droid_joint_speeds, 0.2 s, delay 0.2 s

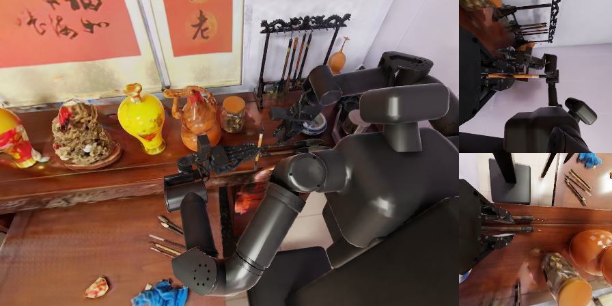R joints -94 -8 96 -99 -81 66 -3, 382 132 311, 15 29 -94, 99 0 16, 31. L joints 54 38 47 -124 56 -5 -84, 214 274 489, 24 -97 -4, -97 -24 -2, 9. Camera -285 424 1173, 58 -7 -81, -12 -99 0

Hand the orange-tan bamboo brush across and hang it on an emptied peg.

[0.46, -0.43, -0.15, -0.53, 0.34, -0.81, 0.01, 0.69, 0.00, 0.00, 0.00, 0.00, 0.00, 0.00, 0.00, 1.00]
